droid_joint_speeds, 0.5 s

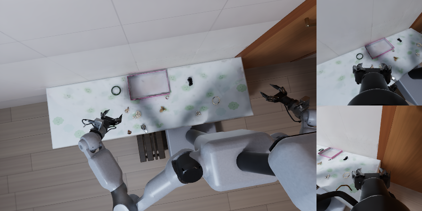R joints -120 58 82 114 31 -20 -51, 288 -438 231, 71 33 -62, 40 -92 -3, 88. L joints 121 -35 -90 -95 -27 29 65, 295 560 241, 49 -29 -82, -47 -88 3, 88. Camera 212 297 1284, 8 -2 -100, -17 -99 0

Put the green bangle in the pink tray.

[0.00, 0.00, 0.00, 0.00, 0.00, 0.00, 0.00, 0.00, -0.04, 0.20, 0.16, 0.11, 0.01, -0.05, -0.03, 0.72]
